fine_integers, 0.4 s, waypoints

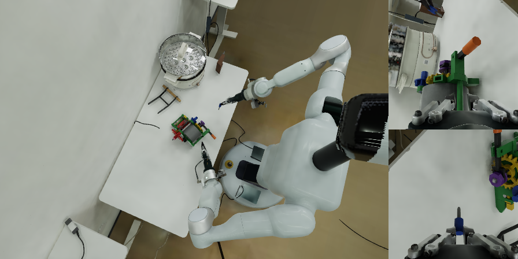R 402 -277 104, 60 29 -75, 51 58 63, 13. L 420 2 62, 51 -79 -34, -36 16 -92, 20. Camera 390 213 1336, 9 -21 -97, -93 -37 0
40150,-27674,10369,10209,23552,7352,1312,42004,211,6169,-9317,22289,-16679,1959

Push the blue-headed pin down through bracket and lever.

40746,-22296,11438,4676,25295,5275,0,42002,202,6194,-9306,22292,-16686,1818
